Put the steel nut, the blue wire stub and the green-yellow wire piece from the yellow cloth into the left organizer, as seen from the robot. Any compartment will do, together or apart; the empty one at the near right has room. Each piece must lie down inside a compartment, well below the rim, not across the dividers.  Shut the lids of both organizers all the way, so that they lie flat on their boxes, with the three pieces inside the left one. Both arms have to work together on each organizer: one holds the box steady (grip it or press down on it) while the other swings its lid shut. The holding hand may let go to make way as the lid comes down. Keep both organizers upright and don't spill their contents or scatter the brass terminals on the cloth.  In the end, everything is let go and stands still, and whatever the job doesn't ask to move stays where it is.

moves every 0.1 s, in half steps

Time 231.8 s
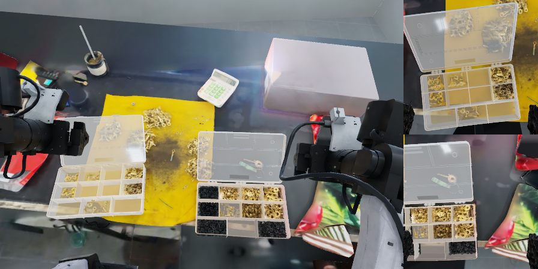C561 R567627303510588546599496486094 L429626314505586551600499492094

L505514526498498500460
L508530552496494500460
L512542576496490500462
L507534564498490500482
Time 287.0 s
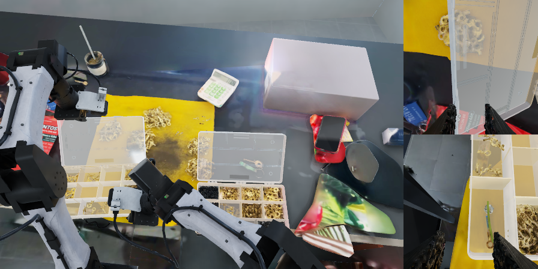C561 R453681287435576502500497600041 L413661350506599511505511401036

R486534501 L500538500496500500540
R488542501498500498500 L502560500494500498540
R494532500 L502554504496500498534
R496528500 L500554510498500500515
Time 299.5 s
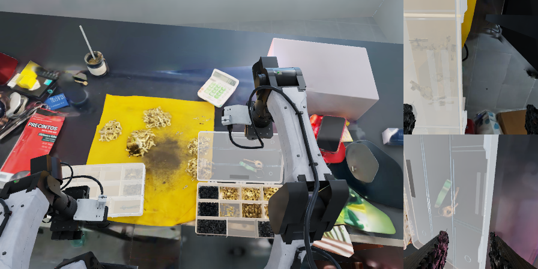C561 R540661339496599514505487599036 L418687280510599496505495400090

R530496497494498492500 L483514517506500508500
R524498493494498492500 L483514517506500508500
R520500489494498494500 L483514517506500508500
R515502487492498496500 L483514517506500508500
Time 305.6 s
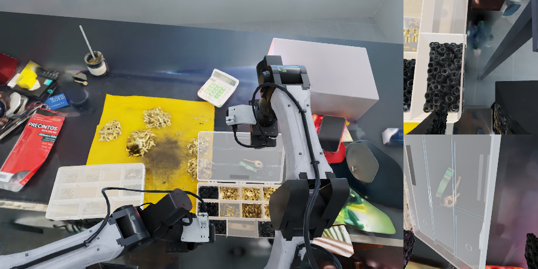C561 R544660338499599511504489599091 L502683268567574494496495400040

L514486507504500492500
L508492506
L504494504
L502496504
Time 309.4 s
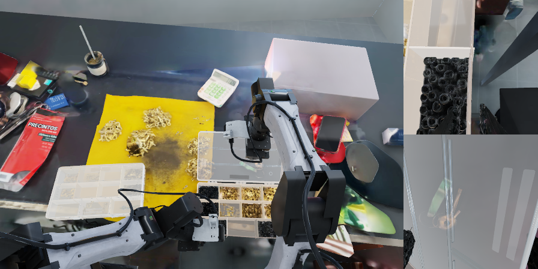C561 R544679338499599511504489599091 L509693269569572494495497400010

L500498500500500500482
hold
hold
hold
R499500484
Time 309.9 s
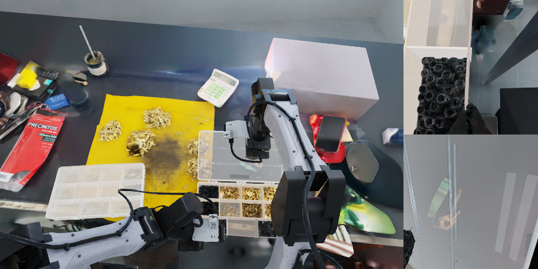C561 R544679337499599511504489599091 L509693269569572494495497400002

R499498472
R498480462
R498460466
R498446456
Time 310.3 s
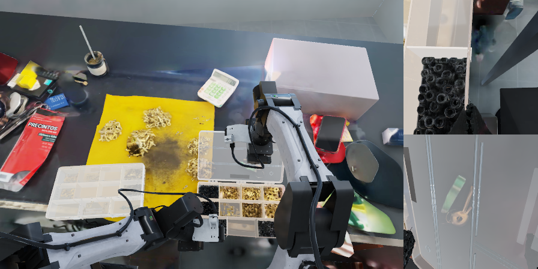C561 R544675333499599513504487599091 L509693269569572494495497400002

R495442438
R495462442492500498500
R495468430490500498500
R494474420488500499500
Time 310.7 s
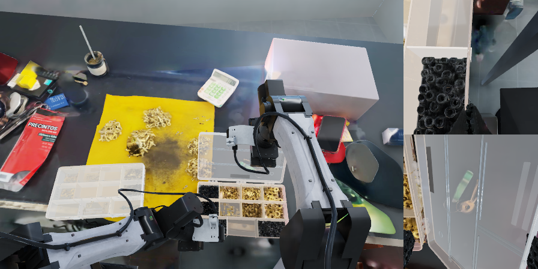C561 R544666327499598518504483598091 L509693269569572494495497400002

R494480422486500499500
R494482408484500499500
R493488402482502499500
R494496412482502499500
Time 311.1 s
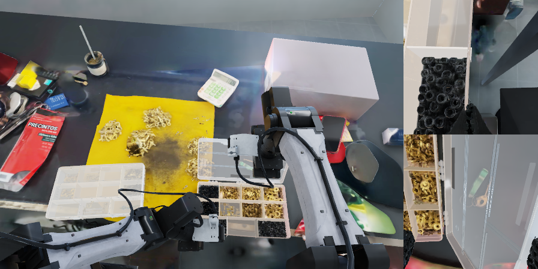C561 R543660317498598520503480598091 L509693269569572494495497400002

R493500402480502497500
R493506396480502497500
R496510406482502497500
R500510410484504497500
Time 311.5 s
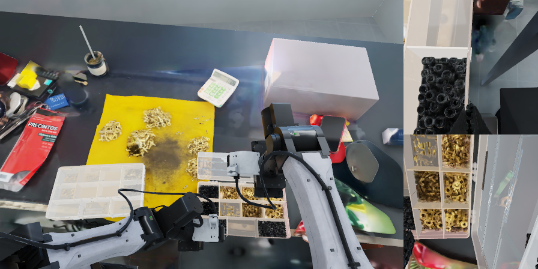C561 R542658304498598517503483598091 L509693269569572494495497400002

R502512424486504497500
R501516430486504497500
R502512448488504497500
R502514456488504497500
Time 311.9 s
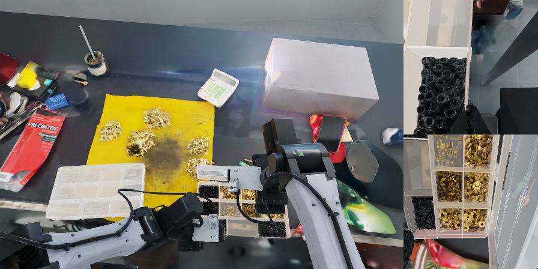C561 R542659296498599516503484599091 L509693269569572495495497400002

R502516460488504497500
R502516460488504497500
R502514464490504496500
R502514468490504496500
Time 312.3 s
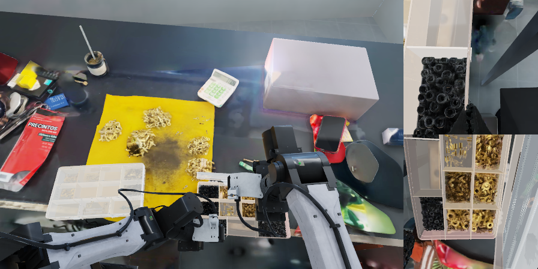C561 R542660292498599516503484599091 L509693269569572495495497400002

R502514468490504496500
R503514470490504496500
R501514470490504496500
R501512476490504496500
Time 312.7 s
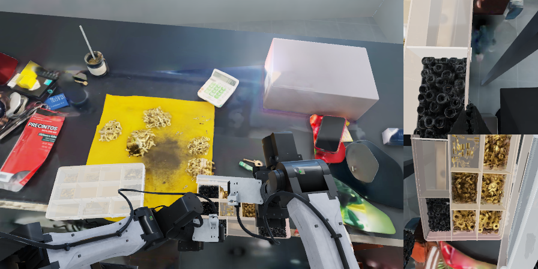C561 R541661289498599516503485599091 L509693269569572495495497400002

R503510482490504496500
R503508486490504496500
R503508486490504496500
R503508486490504496500
R503508486490504496500
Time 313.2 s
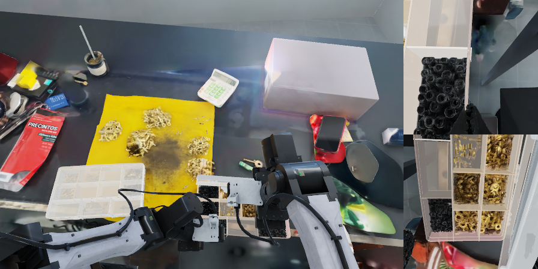C561 R541661289498599515504485599091 L509693269569572495495497400002

R503508488490502496500
R504508492492502496500
R504506494494500496500
R504506498
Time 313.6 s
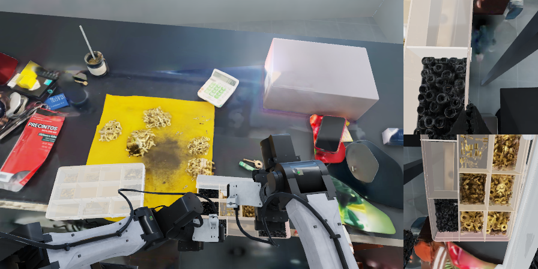C561 R541662287498599512504488599091 L509693269569572494495497400002

R504504500
R502502502
hold
hold
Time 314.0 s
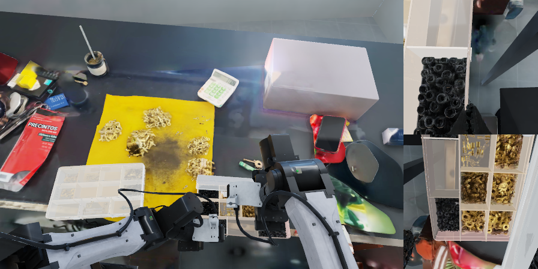C561 R541662287499599511504489599091 L509693269569573494495497400002

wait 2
L500500500500500500534
L500502500500500500534
L502498500500500498523
L506496504
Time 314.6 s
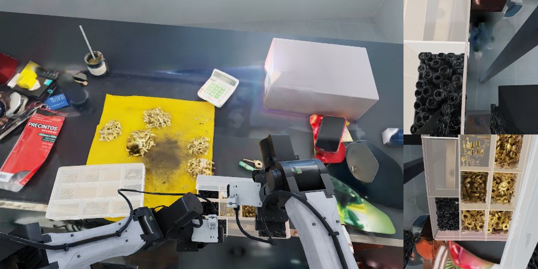C561 R541662287499599511504489599091 L508693269567574494495496400035

L506496504
L506496502
R500502498 L502476502
R500506494 L496456502
R499510488 L480436503
R499510484 L464430500
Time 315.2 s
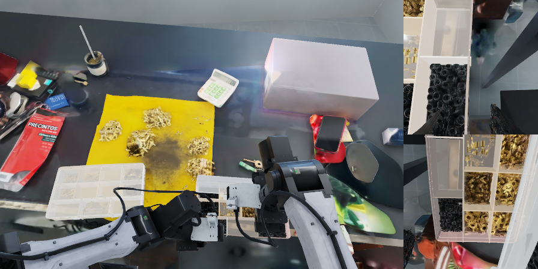C561 R541664285499600508504492600091 L508685269571570496495499400035

R499512480 L438442499498500506500
R499512480504502502500 L422458496497502512500
R499512482 L422474492495504514500
R499522484506502502500 L417480488493504520500
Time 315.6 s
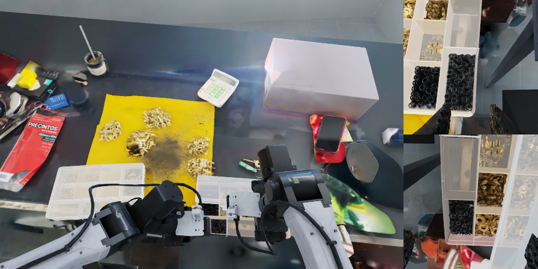C561 R542667281500600506503494600091 L500675271571570499498500400035

R499532480506502502500 L411480486493502522500
R499526486508502502500 L427488485493502520500
R498530490508502502500 L421488486493500524500
R498536492508504502500 L415492484491498530500
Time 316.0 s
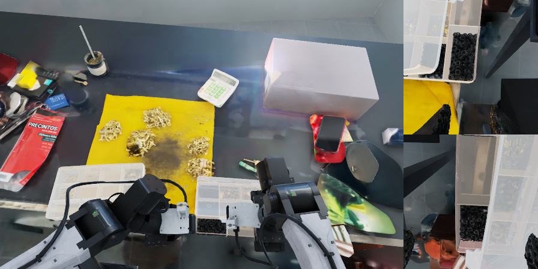C561 R542672275500600504503496600091 L490670272566575500501499400035

R498548490506504502500 L403484487494494534500
R498546494506504502500 L401482487496492534500
R498530504508504504500 L419496486496496532500
R496530508510502504500 L441512487493498526500
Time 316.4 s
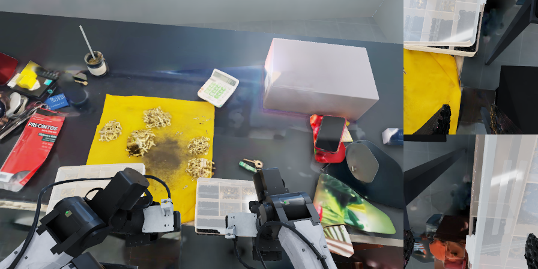C561 R542680271500600501503499600091 L480664271559580502506499400035

R496532508508502504500 L461522490493502522500
R496528508508502504500 L474518495497502516500
R495526512510502504500 L480516499499502514500
R495524516510502504500 L484514501499500512500
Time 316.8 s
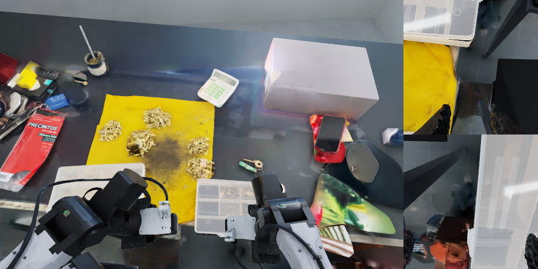C561 R542685270501600500503500600091 L477665270556583500505497400035

R495526514510502504500 L484512501499500512500
R495516516510502504500 L488510503498500510500
R495514516510502504500 L492508502500500506500
R495514516510502504500 L494506502
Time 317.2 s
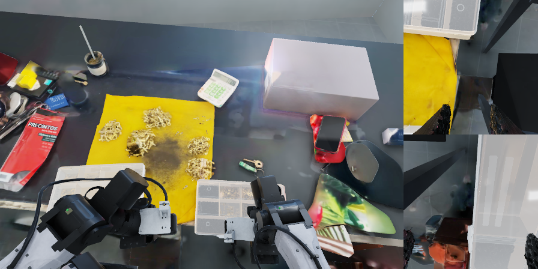C561 R542688270501600500503499600091 L476666270553585500505497400035

R495518512508502504500
R495518512508502504500
R494524510508502504500
R494524510508502504500
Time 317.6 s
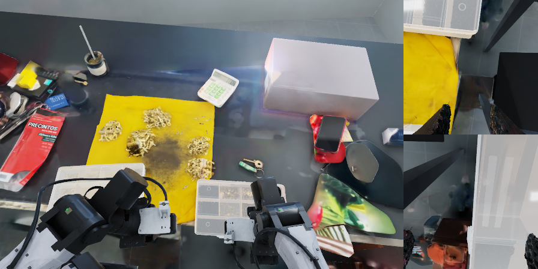C561 R542688270500600502503498600091 L476666270553585501505498400035

R494522508506502504500
R494520508
R494518508
R494518508
R494518508
R494518508
R494518508
R494518508
R494518508
R494518508
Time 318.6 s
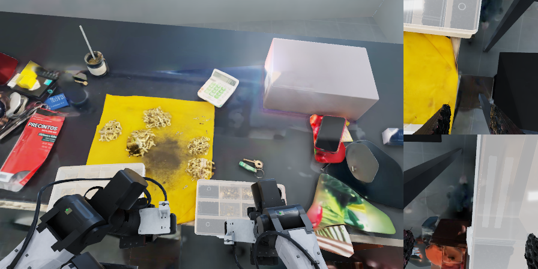C561 R542689270500600504503496600091 L475666270553585501505498400035

R494518508
R494518508
R494518508
R494518508
R494484510
R495448512
R496414532
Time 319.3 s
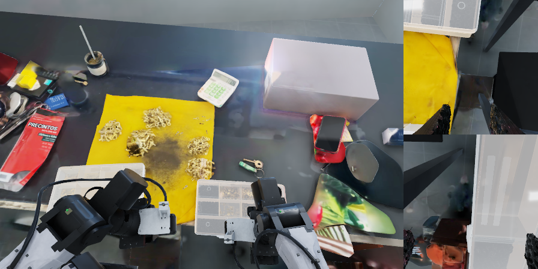C561 R542686271500600504503496600091 L475666270552585501505497400035

R496388546
R501384558
R503390558
R506426534492502502500
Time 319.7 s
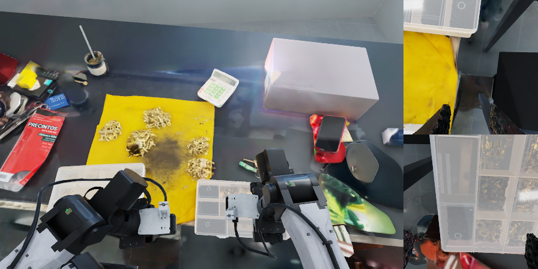C561 R541668283500600507504493600091 L475666270552585501505497400035

R504462508494500502500
R503488486492500502500
R503492488
R502492496
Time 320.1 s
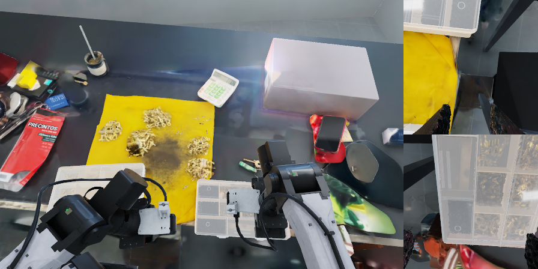C561 R542666282500600504504496600091 L475666270552585501505497400035

R502492500
R500492502
R498492504
R496494504
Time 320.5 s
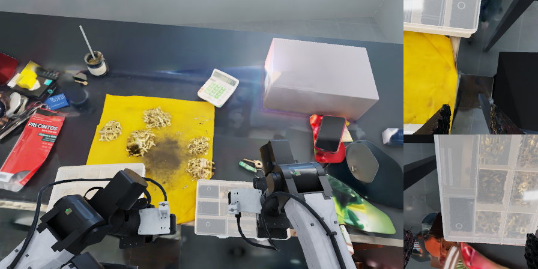C561 R543665282500600504504496600091 L475666270552585501505497400035

R496498502
hold
hold
hold
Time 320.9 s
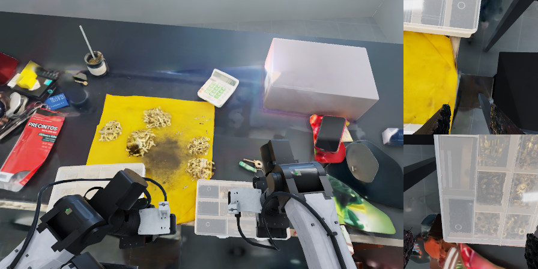C561 R542665282499600504504496600091 L475666270552585501505497400035

hold
hold
hold
hold
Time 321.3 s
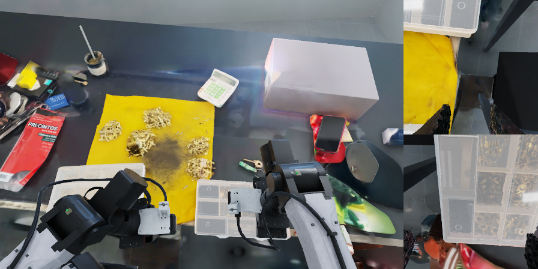C561 R542665282498600504504496600091 L475666270552585501505497400035

hold
hold
hold
hold
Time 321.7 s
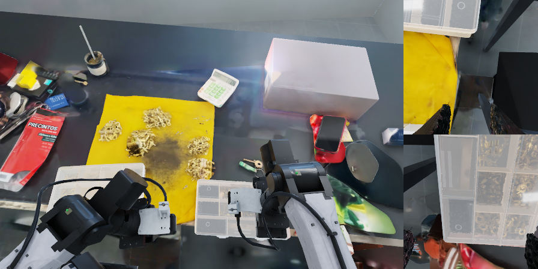C561 R542665282498600504504496600091 L475666270552585500505497400035

hold
hold
hold
hold
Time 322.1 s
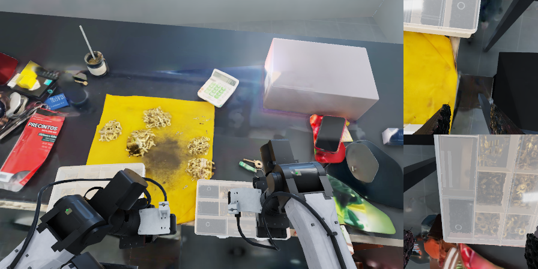C561 R542665282498600504504496600091 L475666270553585500505497400035

done
